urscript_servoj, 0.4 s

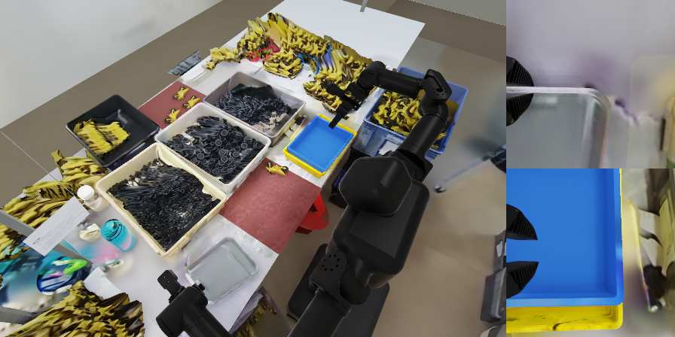R joints 155 -72 -156 -97 -120 74 -4, 334 -520 133, 21 11 -97, -6 -99 -12, 23. L joints -45 82 -41 -91 76 76 -22, 403 469 14, 20 -30 -93, -20 -94 26, 6. Camera 116 506 1132, 33 -46 -82, -82 -58 0
servoj([2.7070, -1.2486, -2.7265, -1.6900, -2.0872, 1.2908, -0.0772]) # right
rq_move(193) # right
servoj([-0.7910, 1.4246, -0.7078, -1.5837, 1.3295, 1.3281, -0.3880]) # left
rq_move(239) # left

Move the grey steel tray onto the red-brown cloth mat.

servoj([2.6390, -1.1451, -2.6695, -1.8933, -2.3856, 1.1495, -0.2172]) # right
rq_move(170) # right
servoj([-0.8008, 1.4148, -0.7086, -1.5801, 1.3172, 1.3431, -0.3899]) # left
rq_move(255) # left
